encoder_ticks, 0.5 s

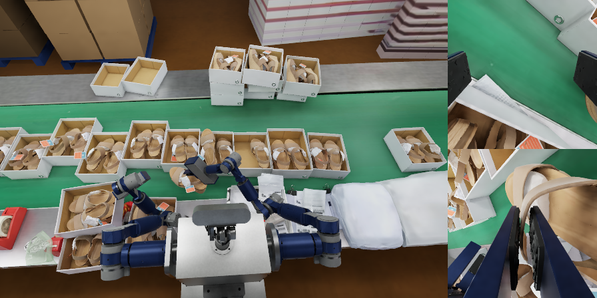R joints -55 116 58 -85 15 85 76, 429 162 195, 33 63 -70, -37 -60 -71, 7. L joints -117 -113 96 -144 37 138 -10, 390 399 179, 49 2 -87, 49 -83 26, 86. Camera -175 10 1300, 56 -3 -83, -5 -100 1
1417,3367,2705,1076,2220,3014,2911,7,717,765,3143,408,2470,3617,1930,86

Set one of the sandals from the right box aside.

1379,3345,2690,1083,2221,2968,2899,0,724,765,3143,404,2469,3615,1932,86
